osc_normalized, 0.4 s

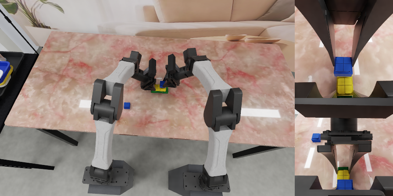R 461 -32 75, 2 81 -58, 100 -2 2, 29. L 460 27 37, 0 -82 -58, -100 -1 2, 29. Camera -2 45 787, 46 2 -89, 5 -100 1

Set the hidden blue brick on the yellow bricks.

[-0.004, 0.050, -0.025, 0.001, 0.008, 0.037, 0.40, 0.000, 0.000, 0.000, 0.000, 0.000, 0.000, 0.38]
